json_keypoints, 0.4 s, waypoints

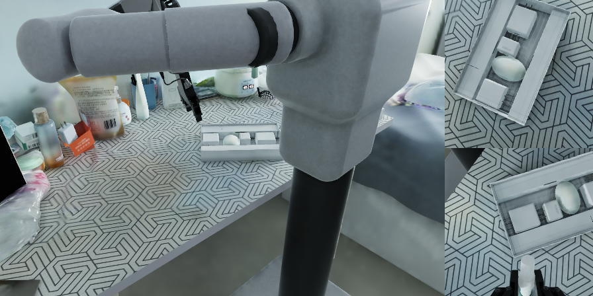R 333 -232 190, -23 39 -89, 86 51 0, 17. L 342 91 174, 5 -29 -96, -96 26 -13, 48. Camera -370 643 613, 63 -58 -52, -68 -74 0
{"right": {"points": [360.5, -278.9, 297.0, 317.3, -240.9, 190.1, 348.6, -222.3, 190.2]}, "left": {"points": [335.4, 125.5, 288.3, 308.8, 99.4, 169.2, 374.2, 82.0, 178.0]}}

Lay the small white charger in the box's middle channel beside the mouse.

{"right": {"points": [354.7, -223.1, 277.7, 313.5, -212.7, 165.0, 323.9, -194.2, 164.9]}, "left": {"points": [347.8, 249.6, 323.5, 318.8, 211.3, 208.4, 386.3, 206.3, 213.1]}}
